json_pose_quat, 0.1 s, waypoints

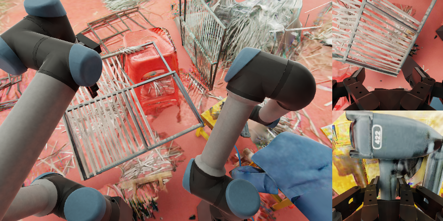R 501 -418 -194, -1 1 -100, -7 -100 -1, 30. L 338 253 310, 0 0 -100, -67 -74 0, 85. Camera -127 0 839, 56 -3 -83, -5 -100 0
{"right": {"position": [0.501, -0.418, -0.194], "rotation": [0.004, -0.999, 0.034, 0.006], "gripper": 0.030}, "left": {"position": [0.338, 0.253, 0.310], "rotation": [0.003, -0.934, 0.358, 0.000], "gripper": 0.085}}

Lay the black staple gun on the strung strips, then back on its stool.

{"right": {"position": [0.506, -0.418, -0.174], "rotation": [0.000, -0.999, 0.035, 0.000], "gripper": 0.000}}
